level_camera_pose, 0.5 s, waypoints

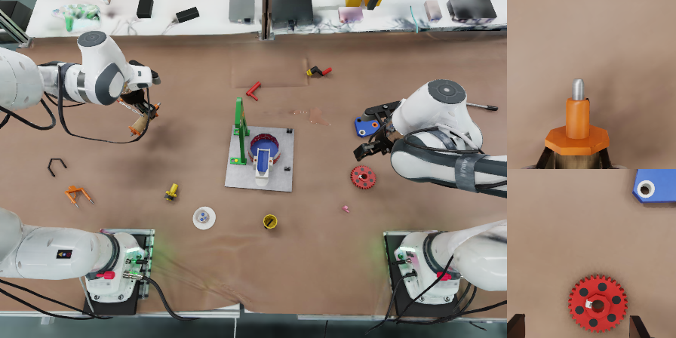R 369 785 315, -3 100 1, 96 3 26, 84. L -426 826 512, -1 100 0, 84 1 -54, 36. Camera 930, -3 94 33, 100 3 0
R592696329497600501596503526084 L394706378499600500584501446036

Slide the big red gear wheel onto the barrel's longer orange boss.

R596708330500600500596500527085 L394706378499600500584501446000
